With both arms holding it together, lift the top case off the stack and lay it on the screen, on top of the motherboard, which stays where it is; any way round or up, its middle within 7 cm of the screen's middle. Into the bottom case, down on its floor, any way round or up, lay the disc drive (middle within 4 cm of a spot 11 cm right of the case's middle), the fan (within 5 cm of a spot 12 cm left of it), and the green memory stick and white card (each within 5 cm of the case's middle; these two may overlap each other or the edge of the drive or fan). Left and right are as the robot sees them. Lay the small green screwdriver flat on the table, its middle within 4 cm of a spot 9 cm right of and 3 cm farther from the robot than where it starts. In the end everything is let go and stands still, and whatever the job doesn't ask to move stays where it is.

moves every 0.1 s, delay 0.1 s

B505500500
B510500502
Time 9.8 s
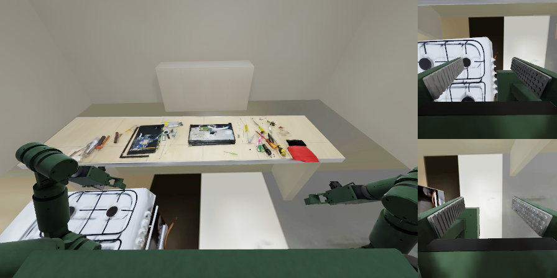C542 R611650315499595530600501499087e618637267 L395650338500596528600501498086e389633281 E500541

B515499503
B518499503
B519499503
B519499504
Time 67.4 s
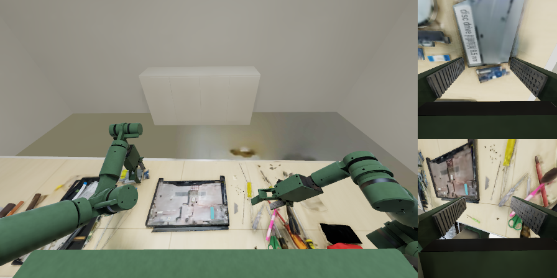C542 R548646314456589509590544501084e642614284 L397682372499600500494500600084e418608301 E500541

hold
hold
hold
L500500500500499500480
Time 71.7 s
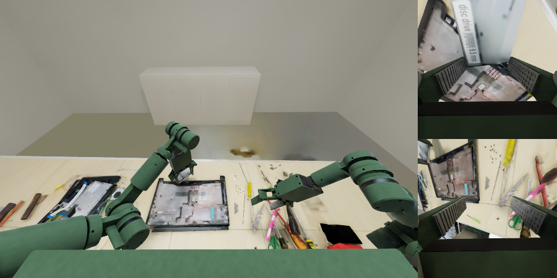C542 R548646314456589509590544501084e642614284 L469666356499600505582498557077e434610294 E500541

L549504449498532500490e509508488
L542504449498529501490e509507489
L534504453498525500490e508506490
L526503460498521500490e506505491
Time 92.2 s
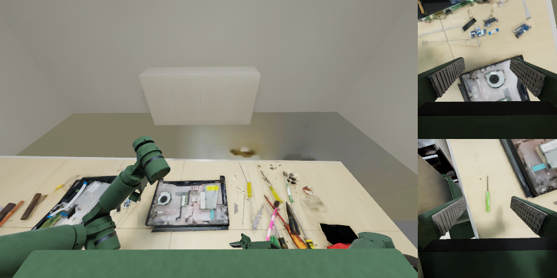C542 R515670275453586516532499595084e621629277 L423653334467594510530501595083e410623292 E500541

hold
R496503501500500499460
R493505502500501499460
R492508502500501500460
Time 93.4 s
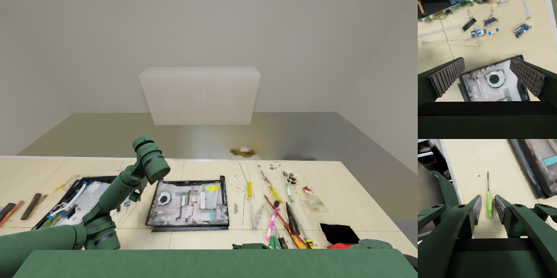C542 R511678276453587517533499594027e620631273 L423653334467594510531501595083e410623292 E500541

hold
R500500500500500500495
R500500500500500500495
R500500500500500500491
R500500500500500500491
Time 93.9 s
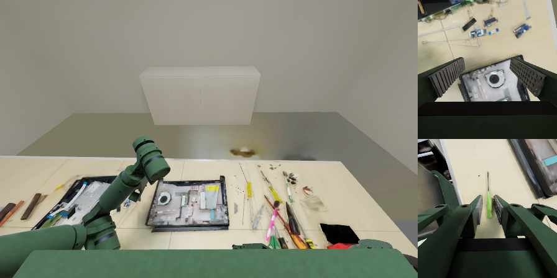C542 R511678276453587517533499594021e620631273 L423653334467594510531501595083e410623292 E500541

R500500500500500500491
R500500500500500500493
R500500500500500500495
R500500500500500500495
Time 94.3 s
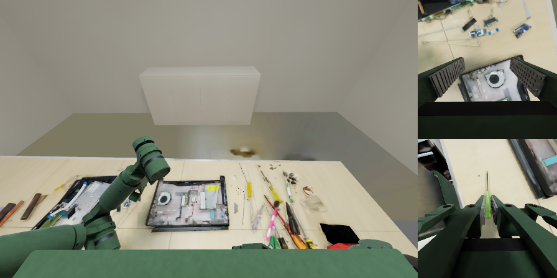C542 R511678276453587517533499594010e620631273 L423653334467594510531501595083e410623292 E500541

R500500500500500500495
R500500500500500500495
R500500500500500500505
hold
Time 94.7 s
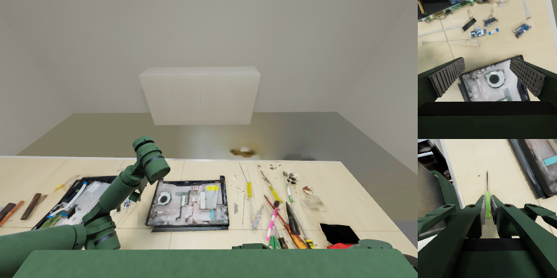C542 R511678276453587517533499594010e620631273 L423653334467594510531501595083e410623292 E500541

hold
hold
R500494500
R500488500
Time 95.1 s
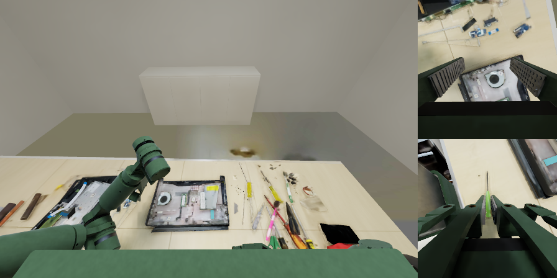C542 R511678276454587517533499594010e620631273 L423653334467594510531501595083e410623292 E500541

R506483503
R514481505
R523489508
R528497510e533493491
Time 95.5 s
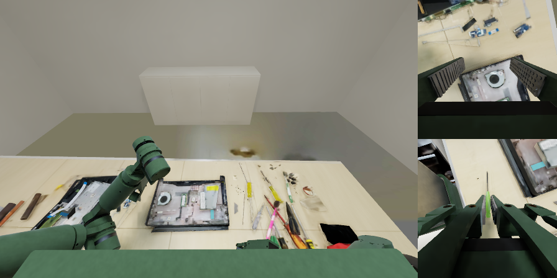C542 R516671277453587517533499594010e623630274 L423653334467594510531501595083e410623292 E500541

R535500513e542489488
R539500513
R531504511
R521507508
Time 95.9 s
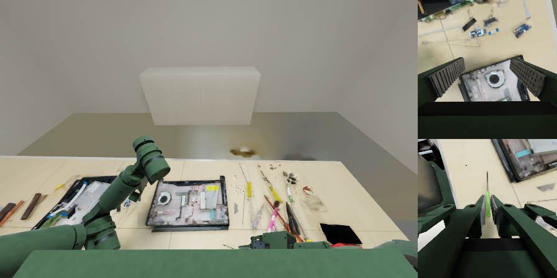C542 R529671282453587517533499594010e639625270 L423653335467594510531501595083e410623292 E500541

R511512503
R504518501
R502515500e507494501
R501510500e505493506
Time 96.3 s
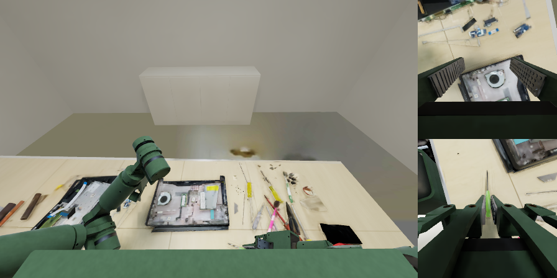C542 R533676283453587517533499594010e646622266 L423653335467594510531501595083e410623292 E500541

R501505501
R501502500
R500501500500500500514
R500500500500500500512
